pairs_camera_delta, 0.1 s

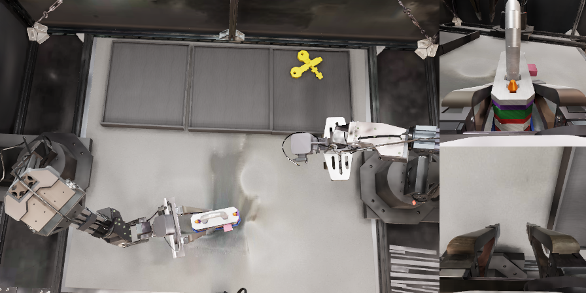R 280 26 986, 2 22 97, -2 -97 22, 34. L -27 191 990, 97 -13 22, 19 94 -29, 38. Camera 1061, 0 -23 -97

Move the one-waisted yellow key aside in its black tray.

R: position x=-5 y=-31 z=+14 rotation rx=+0.4 ry=+0.6 rz=-3.8 grip=+1 | L: position x=+0 y=-10 z=-13 rotation rx=-4.9 ry=+1.9 rz=+0.1 grip=-38
